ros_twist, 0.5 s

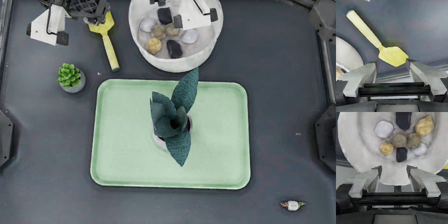R 318 -33 119, 18 3 -98, -24 97 -1, 50. L 294 190 92, 11 -10 -99, 33 94 -6, 53. Camera -152 1 791, 28 -1 -96, -1 -100 1

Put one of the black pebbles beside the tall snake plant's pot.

right_twist: {linear: {x: 0.011, y: 0.034, z: -0.005}, angular: {x: 0.04, y: -0.05, z: 0.11}}
right_gripper: {position: 0.050}
left_twist: {linear: {x: 0.006, y: 0.007, z: 0.005}, angular: {x: 0.02, y: -0.11, z: -0.19}}
left_gripper: {position: 0.053}
